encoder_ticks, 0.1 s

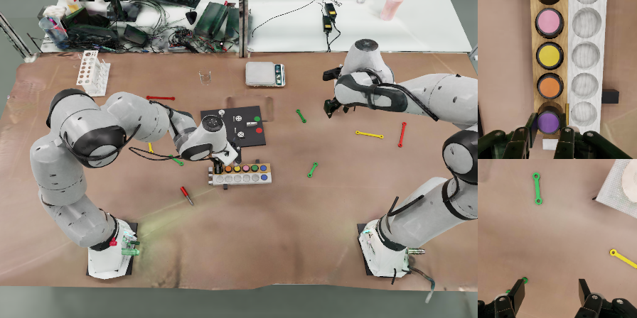R joints 42 -7 -23 -135 -3 127 3, 449 -360 219, 0 0 -100, 35 -94 0, 67. L joints -44 18 -10 -137 12 155 24, 294 118 42, 1 1 -100, -100 -5 -1, 29. Camera -300 28 1286, 45 0 -89, 0 -100 0
2529,1968,1790,510,2011,3496,2080,67,1547,2253,1931,487,2181,3808,2318,29

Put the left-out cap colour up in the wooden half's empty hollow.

2529,1965,1790,507,2009,3500,2081,67,1545,2267,1932,495,2182,3812,2316,0
